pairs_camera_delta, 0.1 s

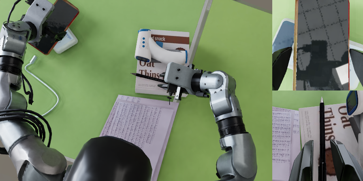R 71 -26 903, -74 -7 67, 24 -96 17, 21. L -239 -187 967, 35 -31 88, 81 58 -11, 81. Camera 966, 0 -16 -99

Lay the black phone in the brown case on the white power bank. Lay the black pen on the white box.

R: position x=+4 y=-3 z=+0 rotation rx=+0.0 ry=+0.7 rz=+1.0 grip=+1 | L: position x=-4 y=+2 z=+2 rotation rx=-0.6 ry=-0.7 rz=+0.4 grip=+1
